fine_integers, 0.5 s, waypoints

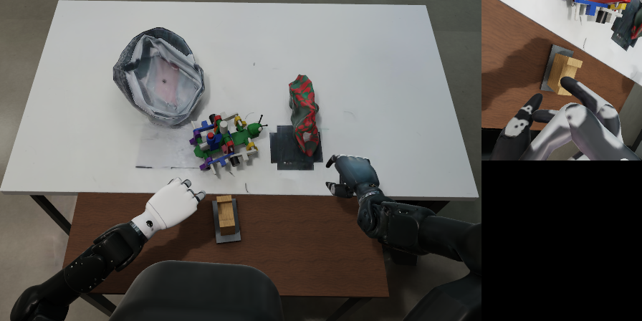R 515 -230 178, 21 77 -61, 94 0 34, 34, tips -74 87 152, -81 140 161, -83 101 130, -110 121 131, -96 103 84. L 432 88 175, 22 -42 -88, 43 -77 47, 52, tips 66 89 156, 70 157 161, 74 111 130, 101 133 132, 88 112 84. Camera 28 -40 1102, 49 2 -87, 5 -100 1
51504,-22956,17785,-16342,-19254,-11352,3443,-7428,8658,15231,-8089,14000,16147,-8274,10145,12960,-11030,12091,13083,-9645,10329,8438,43227,8796,17532,25707,6661,1520,5151,6557,8901,15604,6982,15746,16092,7382,11094,13010,10119,13273,13221,8836,11167,8362

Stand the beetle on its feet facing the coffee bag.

49757,-23927,18740,-16464,-19598,-11070,4104,-7423,8715,15218,-8089,13998,16147,-8277,10147,12963,-11026,12081,13079,-9645,10329,8438,43475,5259,15331,28203,5144,2970,5773,6556,8946,15597,6982,15687,16090,7375,11086,12999,10117,13268,13219,8835,11167,8361
